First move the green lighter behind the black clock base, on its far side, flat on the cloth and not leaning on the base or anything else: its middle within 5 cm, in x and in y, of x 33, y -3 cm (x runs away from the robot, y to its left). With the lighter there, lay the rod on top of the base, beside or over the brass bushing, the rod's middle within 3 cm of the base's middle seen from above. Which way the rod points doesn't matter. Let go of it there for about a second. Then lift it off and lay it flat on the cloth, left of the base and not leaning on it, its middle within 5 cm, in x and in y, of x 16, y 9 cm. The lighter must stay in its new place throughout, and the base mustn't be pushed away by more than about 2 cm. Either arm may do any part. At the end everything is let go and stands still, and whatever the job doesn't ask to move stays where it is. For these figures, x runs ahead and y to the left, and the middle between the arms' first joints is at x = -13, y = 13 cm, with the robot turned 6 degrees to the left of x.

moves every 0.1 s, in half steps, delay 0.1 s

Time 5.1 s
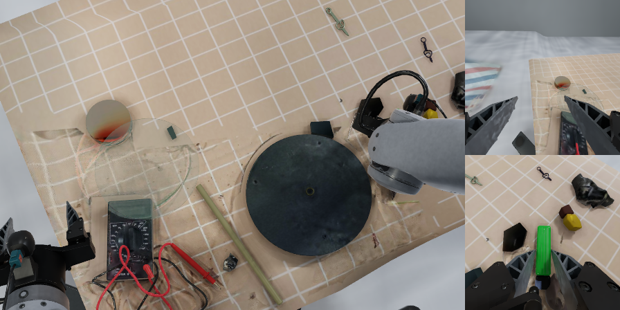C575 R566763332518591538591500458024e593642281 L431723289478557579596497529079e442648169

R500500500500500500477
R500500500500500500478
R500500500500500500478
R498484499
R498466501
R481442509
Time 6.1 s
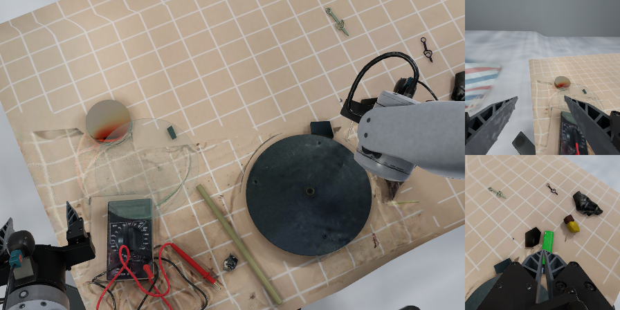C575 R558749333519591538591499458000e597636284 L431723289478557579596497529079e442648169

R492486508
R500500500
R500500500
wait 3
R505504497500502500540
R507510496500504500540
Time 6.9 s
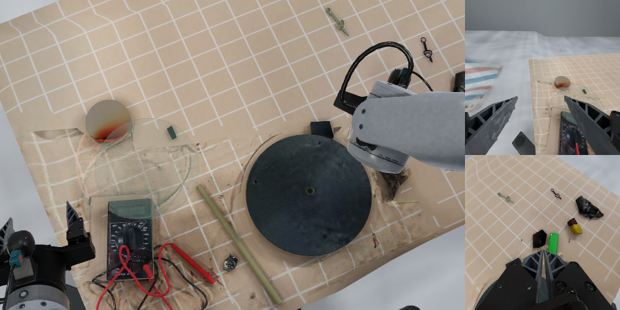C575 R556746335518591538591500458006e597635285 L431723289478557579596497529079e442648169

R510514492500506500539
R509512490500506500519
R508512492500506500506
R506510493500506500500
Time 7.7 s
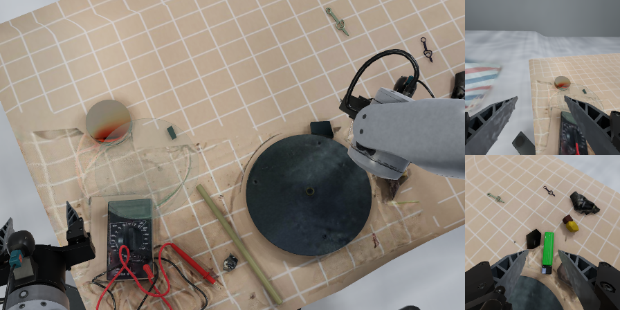C575 R559750334521590537588500452049e596637284 L431723289478557579596497529079e442648169

R504506495
R504506495
R505506495500502500500
R504506495499504502500
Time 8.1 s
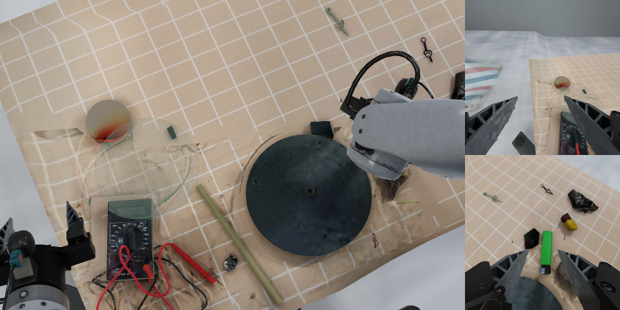C575 R560751333522590537587500450049e596637284 L431723289478557579596497529079e442648169

R504506493
R505506495
R505508495500504500500
R505506495
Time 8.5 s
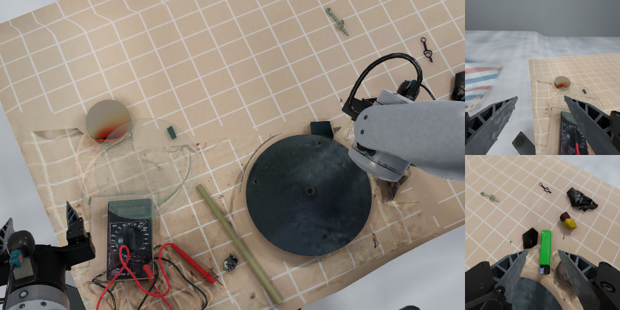C575 R560751333522591536586500449049e596638283 L431723289478557579596497529079e442648169

R504506495
R505506495
R505506495500504500500
R502506494
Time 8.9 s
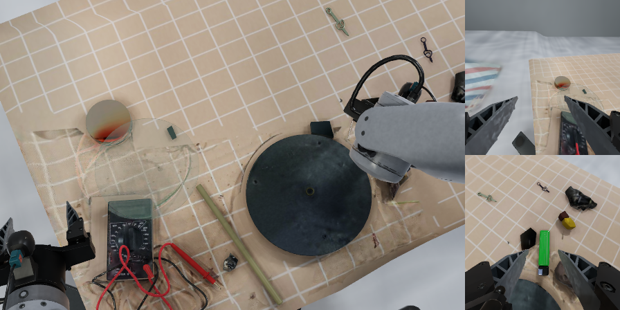C575 R561752332522591536585500447049e596638283 L431723289478557579596497529079e442648169

R499504496
R501502496
R503502497
R503502497
hold
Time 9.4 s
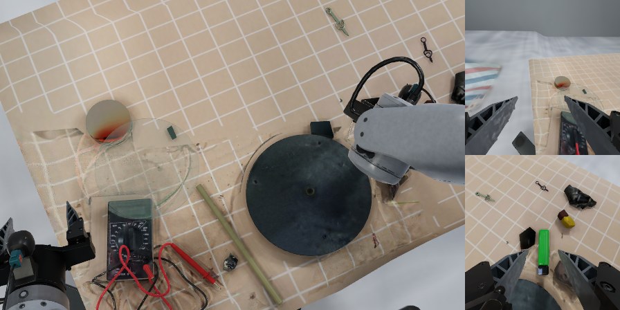C575 R561753332522591536585500447049e595639283 L431723289478557579596497529079e442648169

hold
hold
R500508500500500500490
R500516500500500500490
R497518497500500500495
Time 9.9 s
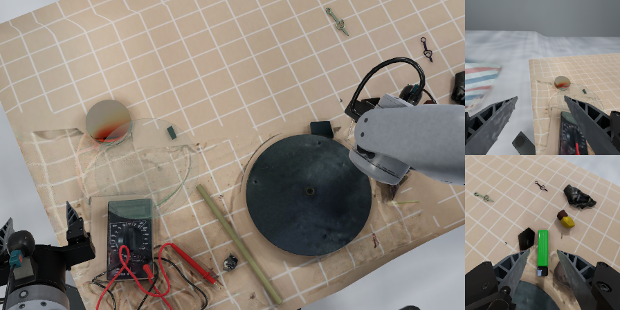C575 R562754332523590536584500446043e595639283 L431723289478557579596497529079e442648169

R497516497
R497516497
R499516498
R497514495
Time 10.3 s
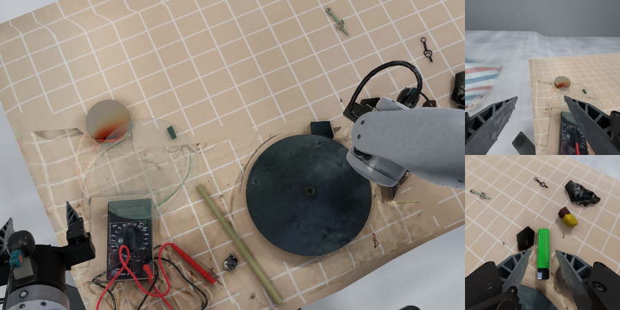C575 R561757332523590536584501446040e593641282 L431723289478557579596497529079e442648169

R497512495
R497512497
R499510498
R499510498
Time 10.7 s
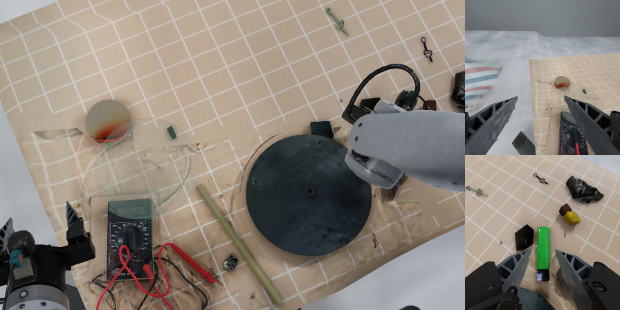C575 R561759332523590536584501446040e592642282 L431723289478557579596497529079e442648169

R499508498
R497508497
R497508497
R499506498
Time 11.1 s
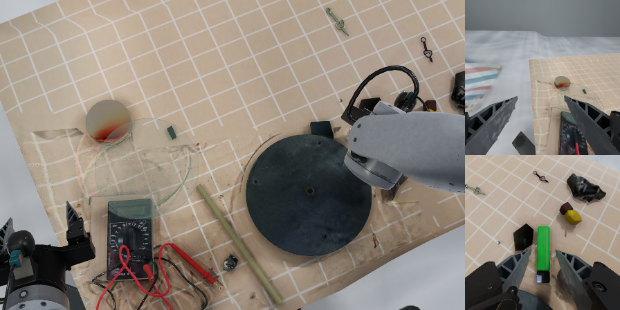C575 R561760332523590536584501446040e591643282 L431723289478557579596497529079e442648169

R499506498
R499508498
R497508497
R497508497
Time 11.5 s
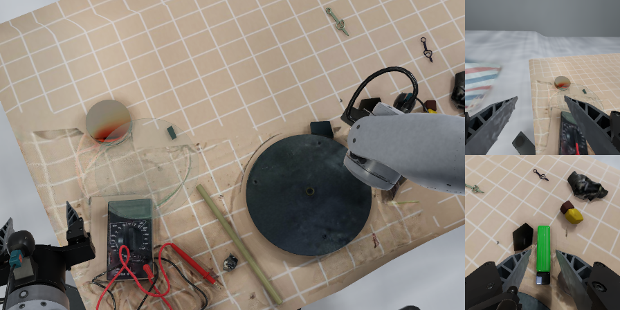C575 R561762332523590536584501446040e590644281 L431723289478557579596497529079e442648169

R499506498
R499506498
R499508498
R497508497
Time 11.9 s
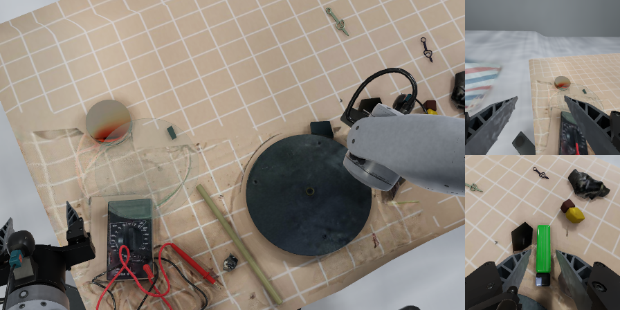C575 R561763332523590536584501446040e589644281 L431723289478557579596497529079e442648169

R497504497
R499502498
hold
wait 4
R498500499500500500460
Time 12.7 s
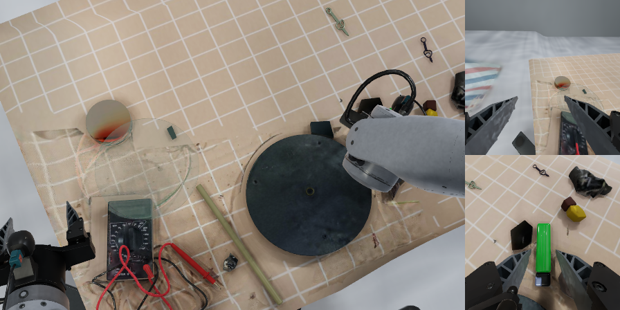C575 R561763332523590536584500446040e589645281 L431723289478557579596497529079e442648169

R498500499500500500460
R500500500500500500475
R500500500500500500477
R500500500500500500477
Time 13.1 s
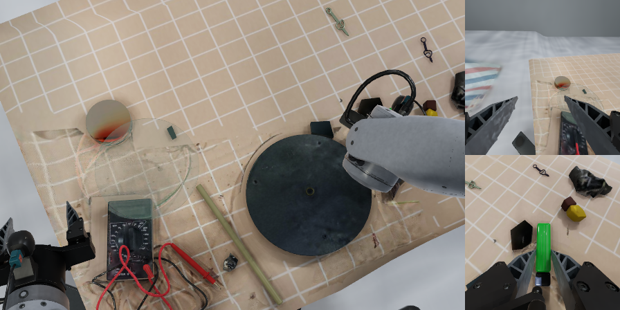C575 R561763332523590536584500446023e589644281 L431723289478557579596497529079e442648169

R500500500500500500477
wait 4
R500482500
R498466499
R485444508
R471428515
R457428521
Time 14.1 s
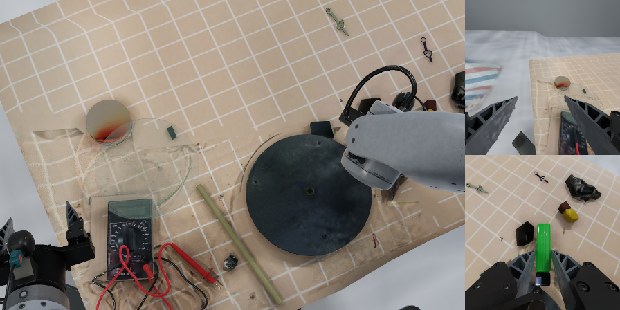C575 R559756331523591535584499446023e592641282 L431723289478557579596497529079e442648169

R456436525
R472464517
R488484513
R500494506
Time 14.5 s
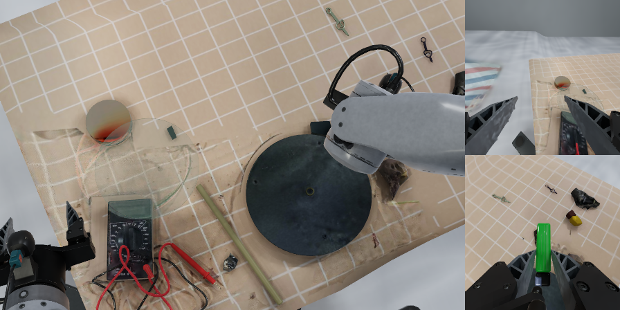C575 R553747333523591535584500446023e593638285 L431723289478557579596497529079e442648169

R498496506
R498496506
R499496504
R499498504
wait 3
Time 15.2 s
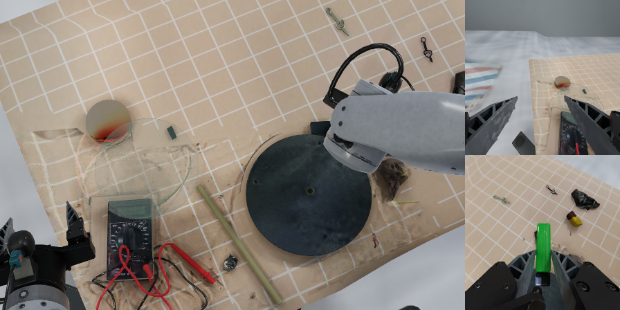C575 R553746334523591536584500446023e593638285 L431723289478557579596497529079e442648169

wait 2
R481506507500490500490e490504506
R430522526499468502490e462514518
R368536542501440504490e425522531
R325534549501424504490e400522541
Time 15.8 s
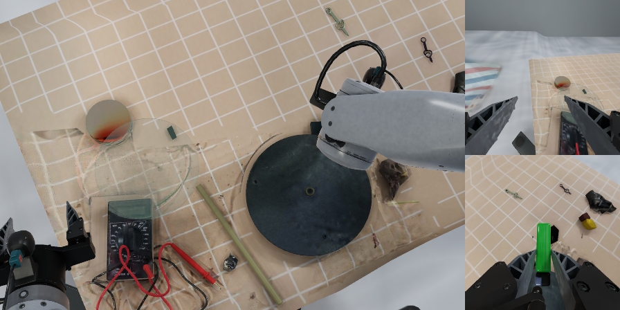C575 R544749338516591539592501462023e588640288 L431723289478557579596497529079e442648169

R319522545500422500490e390512544
R346506540502432499490e400500539
R401496529502456499490e433496525
R461496514501484498490e470498510
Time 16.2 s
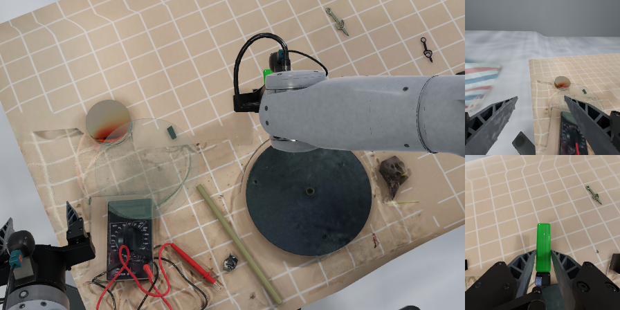C575 R512754346494591542599501512023e570642295 L431723289478557579596497529079e442648169

R491500504
R499502498
R499502496
hold
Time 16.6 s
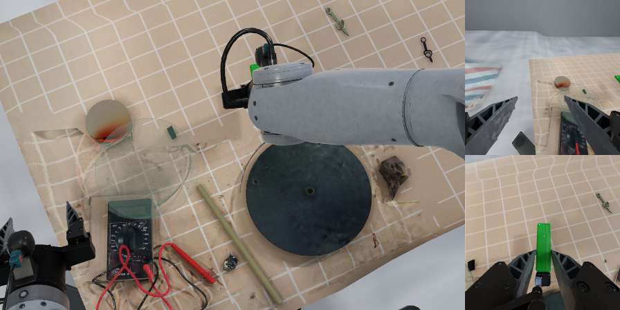C575 R509753347493591542599500516023e566642296 L431723289478557579596497529079e442648169

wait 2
R501510498
R501516498
R501516498
R501518496
R501518496
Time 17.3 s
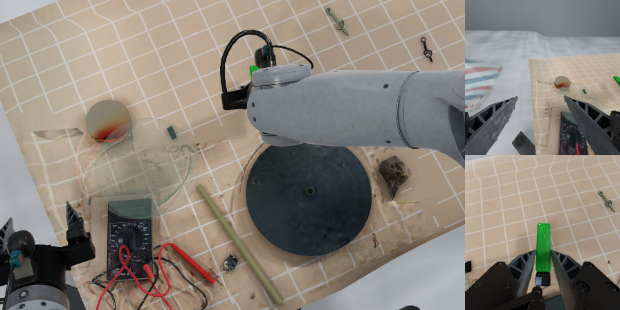C575 R509755347493591542599500516023e565643296 L431723289478557579596497529079e442648169

R502516494
R501514496
R501512496
R501512496
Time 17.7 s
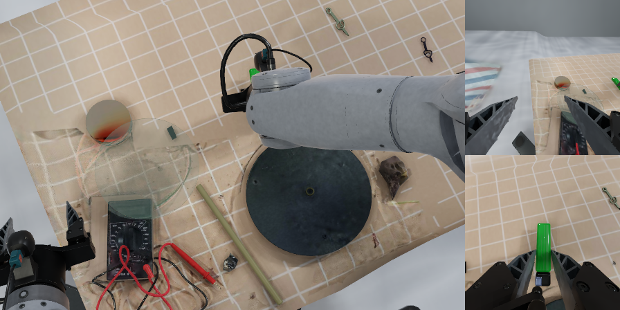C575 R509758347493591542599500516023e563644295 L431723289478557579596497529079e442648169

R501512496
R501510498
R501510498
R501510496
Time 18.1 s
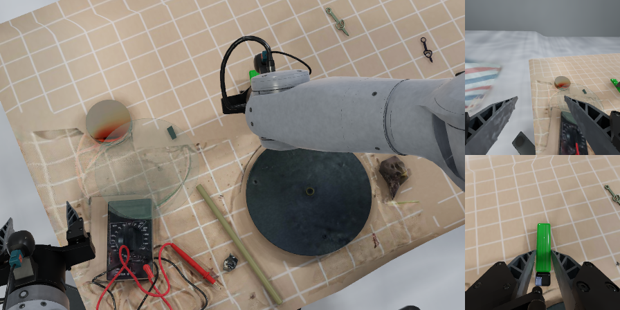C575 R509760347493591542599500515023e561645294 L431723289478557579596497529079e442648169

R503508497
R503508497
R502508499
R501508496
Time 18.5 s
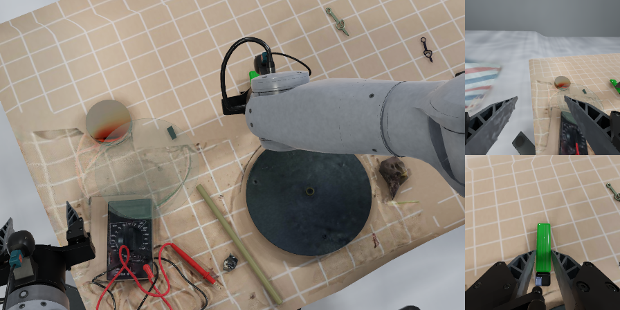C575 R509761347493591542599500515023e560645293 L431723289478557579596497529079e442648169

R501508496
R501508496
R503510497
R501510496
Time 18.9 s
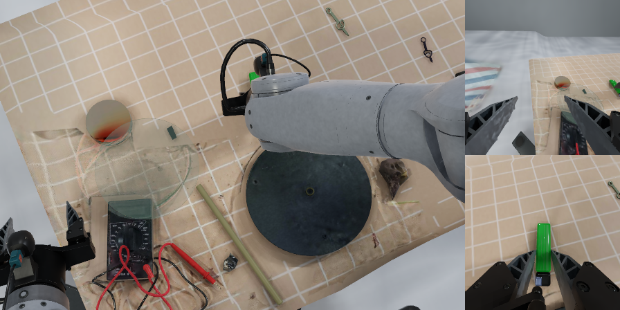C575 R509762347493591542599500515023e559646293 L431723289478557579596497529079e442648169

R501508496
R501506496
R503504497
R503504497
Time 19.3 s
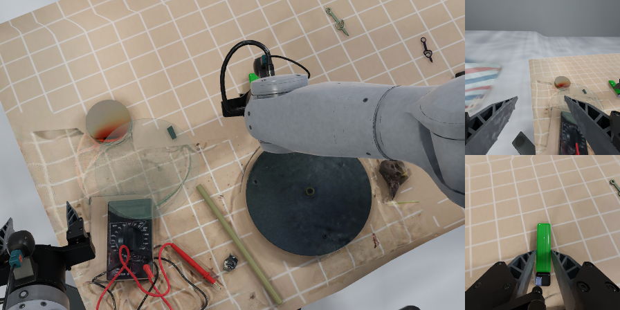C575 R509763347493591542599500515023e558646293 L431723289478557579596497529079e442648169

R501504498
hold
hold
hold
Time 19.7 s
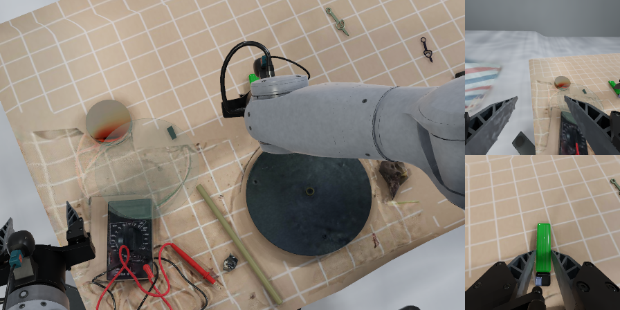C575 R509763347493591542599500516023e558646292 L431723289478557579596497529079e442648169

hold
R502500499500500500514
R502500499500500500510
R500498500500500500507
hold
R500482500
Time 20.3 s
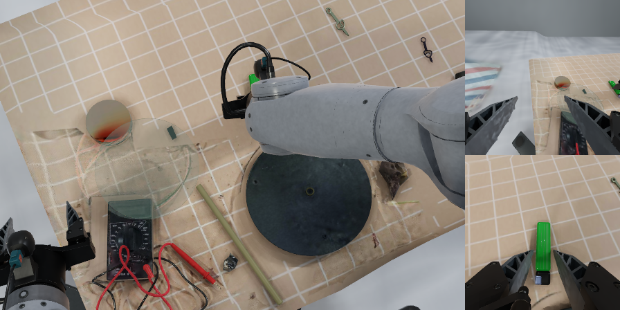C575 R509763347493591541599500516033e559646293 L431723289478557579596497529079e442648169

R500466500
R495446486
R490434470
R488440461
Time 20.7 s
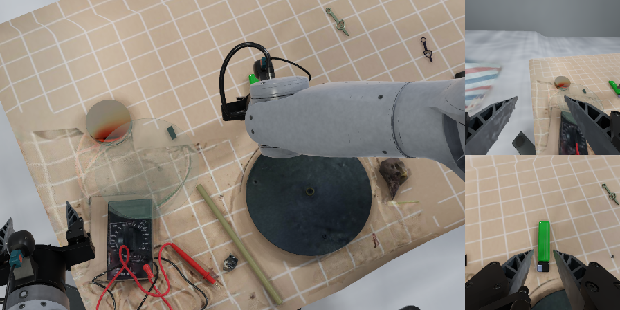C575 R509756343494591541599499516033e565644294 L431723289478557579596497529079e442648169

R489448464
R493468481
R497486497
R500494506
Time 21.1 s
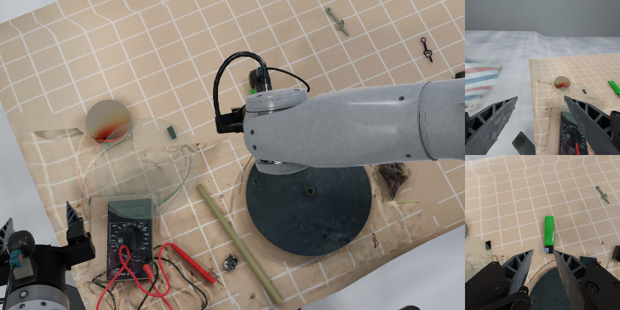C575 R507749336493591541599500517033e571641296 L431723289478557579596497529079e442648169

R498496506
R498496506
R498496506
R499496504
hold
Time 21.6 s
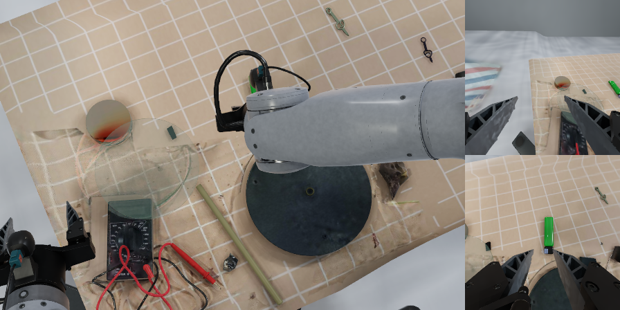C575 R507748337493591541599500516033e572641296 L431723289478557579596497529079e442648169

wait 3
R492508475501492498500e500506494
R478524407501470496500e501518480
R462538321497450495500e506532464
R454538267495442496500e507538452
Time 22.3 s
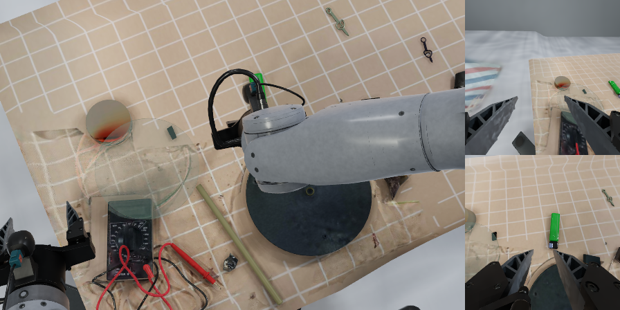C575 R504750327489590543595498530033e572643294 L431723289478557579596497529079e442648169

R454520276493446502500e505536454
R471508336493464504500e505524466
R492504425495486503500e502510484
R500504479
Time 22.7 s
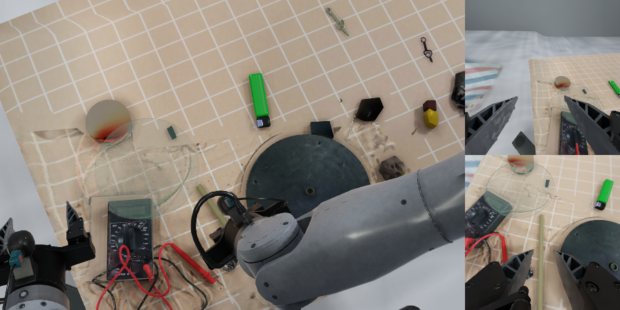C575 R497753291476591535582500557033e573648286 L431723289478557579596497529079e442648169

R499502496
hold
R501502496
R501502496
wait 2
R501510498
R501516498
R501516498
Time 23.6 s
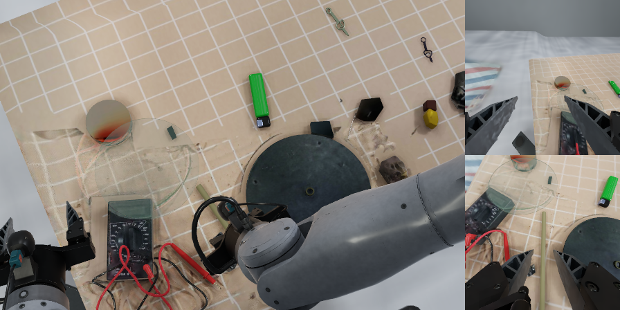C575 R496754290475591534582500558033e573649286 L431723289478557579596497529079e442648169

R501516498
R501514498
R501514498
R501512498
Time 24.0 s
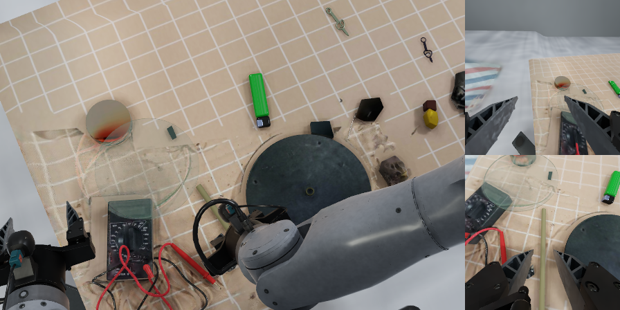C575 R497757290475591534582500558033e572650285 L431723289478557579596497529079e442648169

R501512498
R499510498
R499510498
R501508498
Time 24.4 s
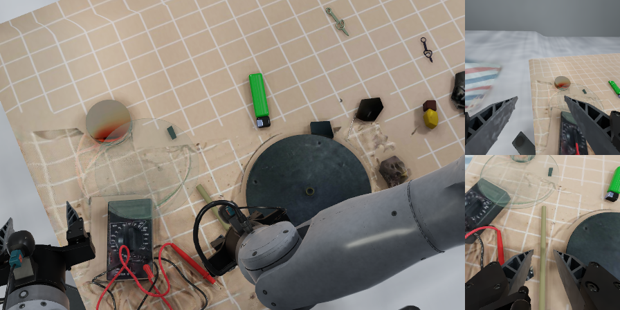C575 R497760290475591534582500558033e571650284 L431723289478557579596497529079e442648169

R501508498
R501508498
R501506498
R501506498
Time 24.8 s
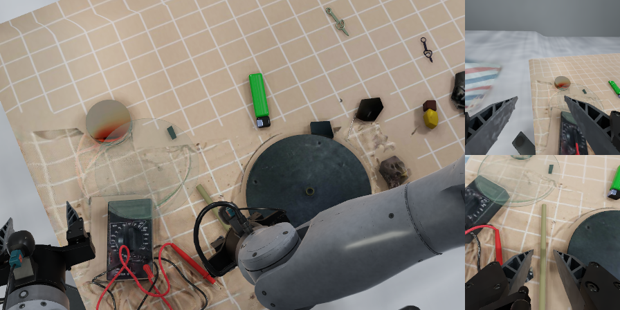C575 R497761290475591534582500558033e570651283 L431723289478557579596497529079e442648169

R498506499
R498506499
R501506498
R501506498
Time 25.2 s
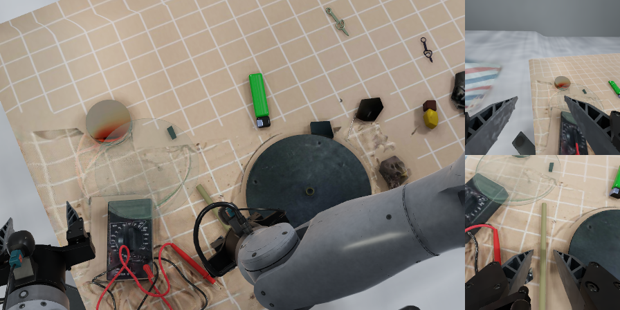C575 R497762290475591534582500558033e569651283 L431723289478557579596497529079e442648169

R501506498
R500506500
R501506498
R499506498
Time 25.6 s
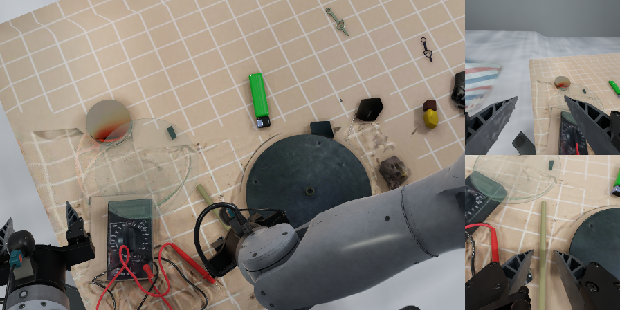C575 R497763290475591534582500558033e569652283 L431723289478557579596497529079e442648169

R499504498
hold
hold
hold
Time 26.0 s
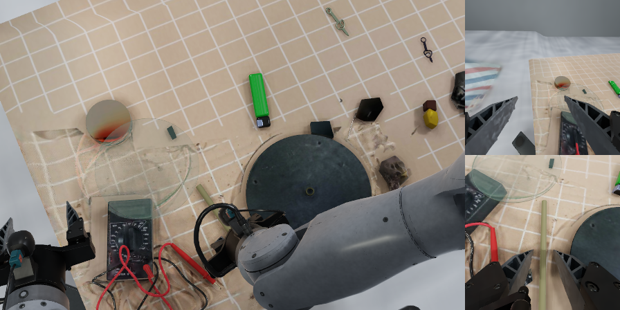C575 R497764290475591534582500558033e568652282 L431723289478557579596497529079e442648169

R500500500500502500467
R500500500500502500467
R500500500500500500482
R500500500500500500491
